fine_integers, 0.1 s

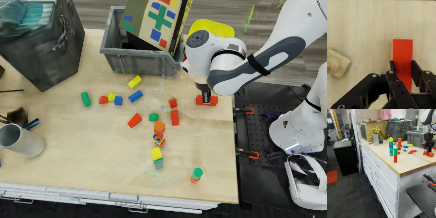R 355 -103 39, -27 0 -96, 1 100 0, 29. Camera 508 364 824, 4 -45 -89, -100 -8 0
35505,-10316,3920,-77,-28647,1,2855

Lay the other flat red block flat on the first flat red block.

35999,-10312,3915,-53,-28585,51,42
